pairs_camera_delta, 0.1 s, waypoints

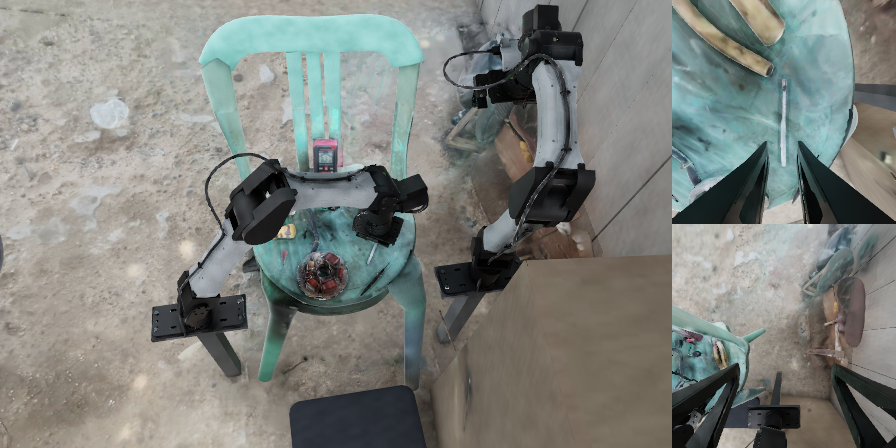R 346 -267 1047, -10 8 99, 99 -11 11, 98. L 96 36 1165, 3 42 91, 92 34 -19, 31. Camera 1055, 1 -52 -86

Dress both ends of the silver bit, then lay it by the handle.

R: position x=+0 y=+0 z=+0 | L: position x=-2 y=+0 z=+17 rotation rx=+0.4 ry=+0.0 rz=+0.8 grip=-1
